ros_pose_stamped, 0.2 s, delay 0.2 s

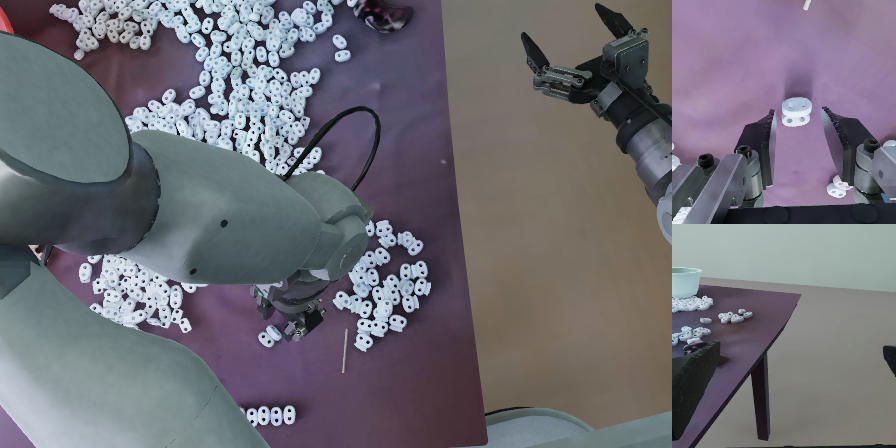R 546 -190 156, 95 18 -24, 19 -98 1, 100. L 275 228 35, -14 24 -96, -86 -51 0, 29. Camera 135 184 965, 26 -6 -96, -22 -97 0
right_pose: {position: {x: 0.5456, y: -0.1895, z: 0.1564}, orientation: {x: -0.784, y: -0.076, z: -0.613, w: 0.054}}
right_gripper: {position: 0.1004}
left_pose: {position: {x: 0.2748, y: 0.2279, z: 0.0354}, orientation: {x: -0.862, y: 0.488, z: 0.119, w: 0.070}}
left_gripper: {position: 0.0292}

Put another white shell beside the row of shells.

left_pose: {position: {x: 0.2729, y: 0.2314, z: 0.0180}, orientation: {x: -0.861, y: 0.489, z: 0.119, w: 0.072}}
left_gripper: {position: 0.0289}
